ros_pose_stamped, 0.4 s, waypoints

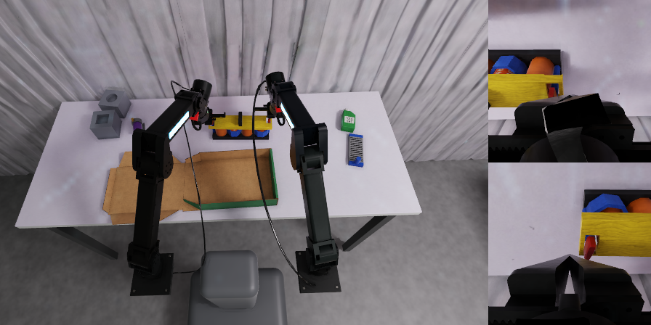R 570 -163 115, 39 -2 -92, 3 100 -1, 0. L 545 116 116, 41 -1 -91, 3 100 0, 0. Camera -159 -43 1004, 50 1 -87, -1 -100 -2
right_pose: {position: {x: 0.5701, y: -0.1632, z: 0.1146}, orientation: {x: 0.011, y: 0.980, z: -0.010, w: 0.198}}
right_gripper: {position: 0.0000}
left_pose: {position: {x: 0.5454, y: 0.1156, z: 0.1165}, orientation: {x: 0.014, y: 0.978, z: -0.004, w: 0.209}}
left_gripper: {position: 0.0000}

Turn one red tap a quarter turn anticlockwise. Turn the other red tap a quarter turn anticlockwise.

right_pose: {position: {x: 0.5753, y: -0.1432, z: 0.1096}, orientation: {x: 0.014, y: 0.977, z: 0.005, w: 0.212}}
left_pose: {position: {x: 0.5451, y: 0.0906, z: 0.1115}, orientation: {x: 0.014, y: 0.976, z: -0.005, w: 0.217}}
